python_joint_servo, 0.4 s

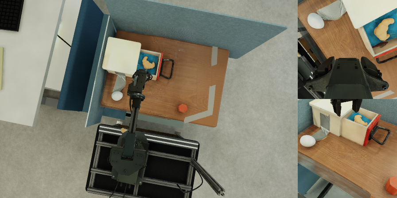R joints 5 1 13 2 77 -61, 297 22 165, -2 0 -100, 90 -44 -2, 55. Camera 188 -32 959, 7 2 -100, 22 -98 0
arm.servo_j([0.081, 0.016, 0.222, 0.027, 1.339, -1.058])
arm.gripper.move(0.055)

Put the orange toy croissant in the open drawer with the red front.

finish()
